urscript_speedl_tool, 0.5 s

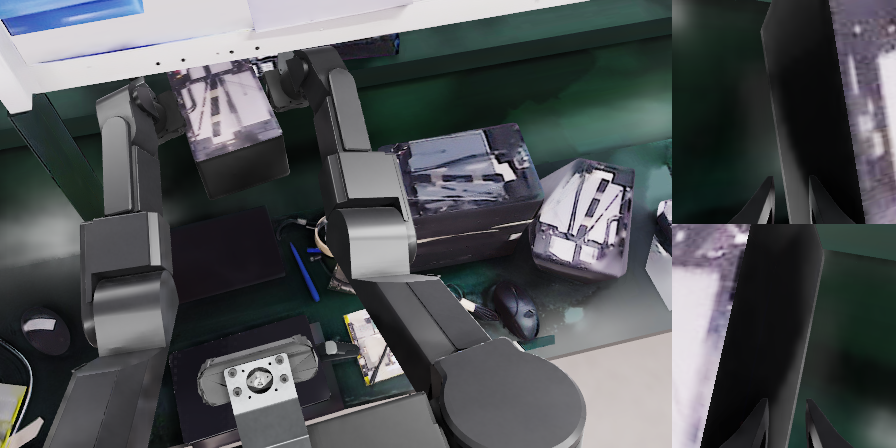R -115 829 743, -50 82 29, 81 31 50, 19. L -290 829 678, 20 86 48, 91 -34 23, 18. Base. Camera 992, 0 87 50, 100 0 0

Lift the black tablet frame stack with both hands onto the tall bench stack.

speedl(in_tool([-0.007, 0.020, 0.001, -0.02, -0.01, 0.02]), a=5) # right
rq_move(193) # right
speedl(in_tool([-0.004, -0.020, 0.006, 0.02, -0.01, -0.02]), a=5) # left
rq_move(195) # left
set_base([-0.051, 0.001, 0.000])
